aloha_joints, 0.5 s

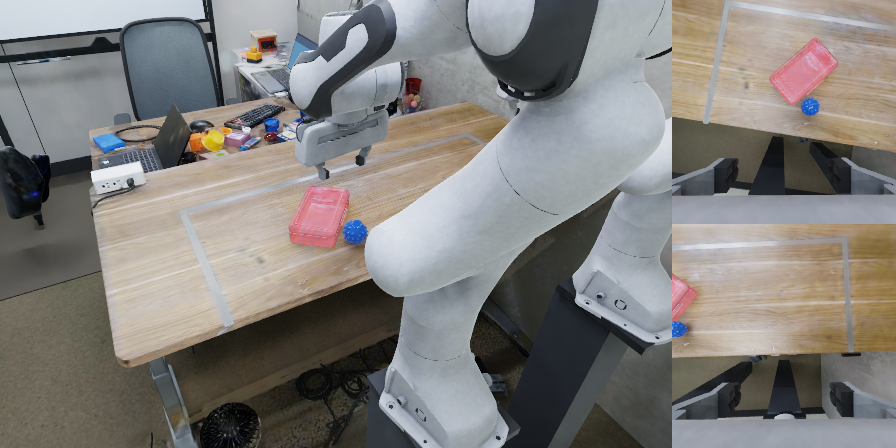R joints -1 -39 -1 -159 -1 120 46, 327 -262 315, 1 0 -100, -4 -100 0, 78. L joints -1 -32 -3 -160 -2 128 35, 344 228 279, 1 0 -100, 14 -99 1, 78. Camera -352 624 727, 71 -39 -59, -48 -88 0
[-0.014, -0.565, -0.048, -2.789, -0.038, 2.233, 0.606, 1.00, -0.020, -0.687, -0.012, -2.776, -0.014, 2.098, 0.799, 1.00]

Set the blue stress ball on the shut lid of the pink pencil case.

[-0.012, -0.252, -0.150, -2.725, -0.084, 2.464, 0.305, 1.00, -0.020, -0.687, -0.012, -2.776, -0.014, 2.098, 0.799, 1.00]
